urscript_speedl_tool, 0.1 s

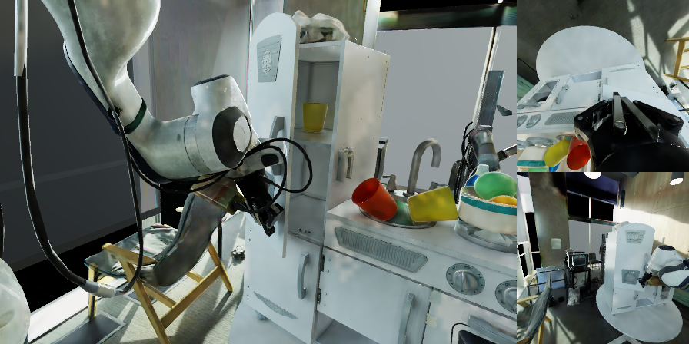R 35 293 622, 34 91 25, -61 1 79, 2. Camera 265, 1 25 97, 100 -4 0

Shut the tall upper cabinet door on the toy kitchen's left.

speedl(in_tool([-0.102, -0.024, 0.053, -0.08, 0.01, -0.14]), a=5)
rq_move(252)
